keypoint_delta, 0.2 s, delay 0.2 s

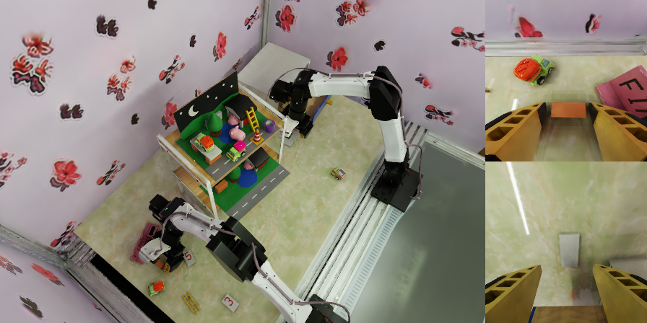R 191 955 717, 1 100 0, -81 1 59, 69. L -264 1008 238, -44 71 -56, -79 -1 61, 61. Camera 1024, 0 86 52, 100 0 0

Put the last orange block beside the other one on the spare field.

R497504502503500497494499501 L500500500504500497496500503
